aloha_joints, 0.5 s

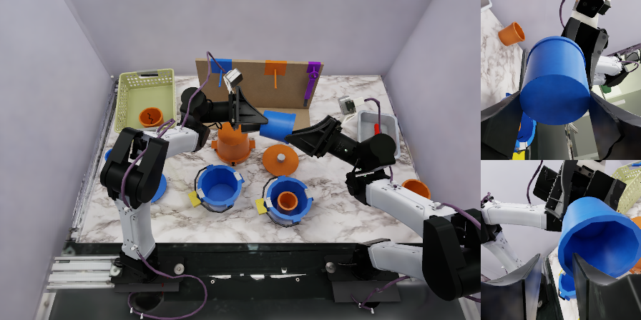R joints 12 72 27 63 -48 58, 280 -95 283, 46 86 20, 69 -21 -69, 35. L joints -23 115 67 65 67 -85, 343 -22 258, -2 -99 11, -36 11 93, 71. Camera -109 44 852, 49 -1 -87, -1 -100 0
[-0.407, 2.000, 1.176, 1.138, 1.170, -1.490, 0.80, 0.206, 1.259, 0.478, 1.099, -0.843, 1.016, 0.39]

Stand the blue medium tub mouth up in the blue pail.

[-0.407, 2.000, 1.176, 1.138, 1.170, -1.490, 0.34, 0.218, 1.278, 0.512, 1.076, -0.820, 1.008, 0.38]
